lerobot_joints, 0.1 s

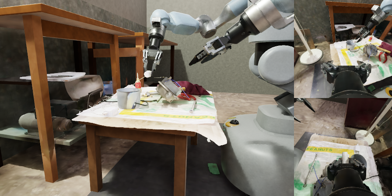R joints 0 74 -40 77 8 -37 -55, 504 147 157, 4 55 -83, 99 10 11, 27. L joints 109 -79 -71 -135 -16 33 42, 291 324 204, 77 -23 -59, -27 -96 3, 104. Camera 237 983 230, 31 -93 -20, -95 -31 -1
{"right_j1.pos": 0.3, "right_j2.pos": 73.6, "right_j3.pos": -39.6, "right_j4.pos": 77.5, "right_j5.pos": 8.5, "right_j6.pos": -36.9, "right_j7.pos": -55.0, "right_grip.pos": 26, "left_j1.pos": 109.1, "left_j2.pos": -79.2, "left_j3.pos": -71.5, "left_j4.pos": -135.1, "left_j5.pos": -15.9, "left_j6.pos": 33.1, "left_j7.pos": 41.7, "left_grip.pos": 100}

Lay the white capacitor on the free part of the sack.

{"right_j1.pos": 1.3, "right_j2.pos": 74.5, "right_j3.pos": -48.1, "right_j4.pos": 82.7, "right_j5.pos": 22.7, "right_j6.pos": -42.1, "right_j7.pos": -38.7, "right_grip.pos": 0, "left_j1.pos": 109.1, "left_j2.pos": -79.2, "left_j3.pos": -71.5, "left_j4.pos": -135.1, "left_j5.pos": -15.9, "left_j6.pos": 33.1, "left_j7.pos": 41.7, "left_grip.pos": 100}
